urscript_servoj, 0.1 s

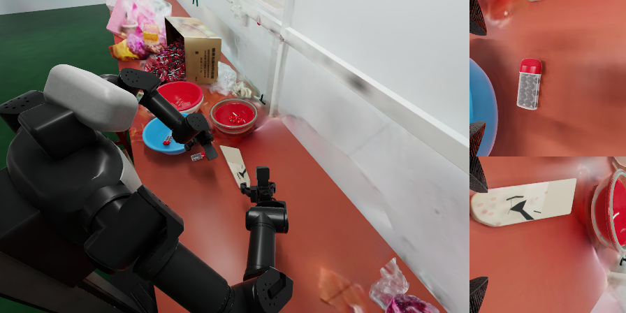R joints -21 -49 40 -99 -42 23 12, 530 -156 101, 61 56 -56, 68 -73 0, 91. L joints -93 16 -130 -88 8 61 -58, 521 217 97, 19 45 -87, -94 33 -4, 91. Camera -18 -500 966, 51 44 -73, 65 -76 0
servoj([-0.3651, -0.8607, 0.6961, -1.7210, -0.7324, 0.4065, 0.2161]) # right
rq_move(3) # right
servoj([-1.6192, 0.2852, -2.2646, -1.5365, 0.1452, 1.0619, -1.0130]) # left
rq_move(3) # left

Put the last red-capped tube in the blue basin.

rq_move(1) # right
servoj([-1.5119, 0.1946, -2.3464, -1.4135, 0.1243, 0.9951, -0.9464]) # left
rq_move(2) # left
